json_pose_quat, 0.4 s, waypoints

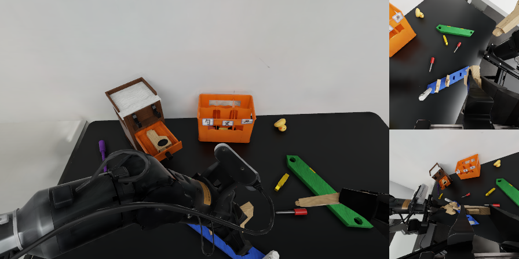R 149 -193 320, 67 50 -55, 17 -82 -55, 48. L 156 -25 236, 12 -55 -83, -88 -45 17, 13. Camera 27 36 628, 65 3 -76, -1 -100 -4
{"right": {"position": [0.149, -0.193, 0.320], "rotation": [0.299, -0.879, 0.028, -0.370], "gripper": 0.048}, "left": {"position": [0.156, -0.025, 0.236], "rotation": [0.218, 0.828, -0.478, 0.196], "gripper": 0.013}}

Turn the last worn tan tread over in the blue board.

{"right": {"gripper": 0.042}, "left": {"position": [0.146, -0.010, 0.272], "rotation": [0.362, 0.877, -0.285, 0.138], "gripper": 0.007}}
